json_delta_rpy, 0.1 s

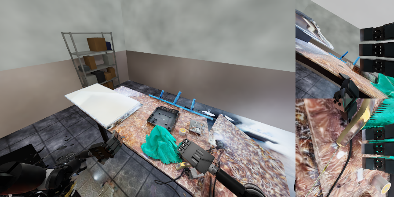R 323 -231 22, 10 -19 -98, -100 -4 -9, 43, tips -113 -63 132, -109 -113 133, -86 -132 134, -61 -149 126. L 481 207 28, 94 -28 -20, 7 -39 92, 33, tips -111 67 130, -102 104 129, -78 123 129, -55 142 122. Base. Camera 34 1 689, 83 -1 -55, 0 -100 0

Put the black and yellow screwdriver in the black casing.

{"right": {"grip": 0.37}, "left": {"grip": 0.28}}
